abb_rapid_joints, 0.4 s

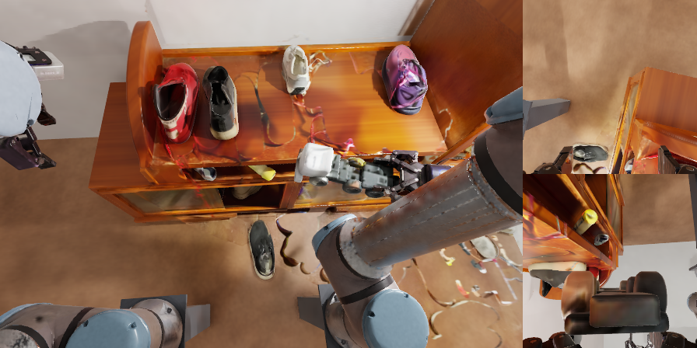R joints 20 -75 123 -61 -56 -172, 325 -323 805, 25 95 -19, -97 25 0, 72. L joints 83 -113 108 -84 -88 71, 340 351 991, -1 4 -100, 98 21 0, 87. Camera 66 -3 1420, 41 -5 -91, -7 -100 2
T_ROB_R: MoveAbsJ [19.6,-75.4,123.1,-61.3,-56.4,-171.8], vmax, fine, tool0;
T_ROB_R: g_MoveTo 71.8;
T_ROB_L: MoveAbsJ [82.6,-112.5,107.7,-84.5,-87.6,71.1], vmax, fine, tool0;
T_ROB_L: g_MoveTo 86.7;

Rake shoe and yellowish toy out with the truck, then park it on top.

T_ROB_R: MoveAbsJ [19.9,-75.3,123.1,-61.8,-55.2,-170.8], vmax, fine, tool0;
T_ROB_R: g_MoveTo 32.2;
T_ROB_L: g_MoveTo 87.6;
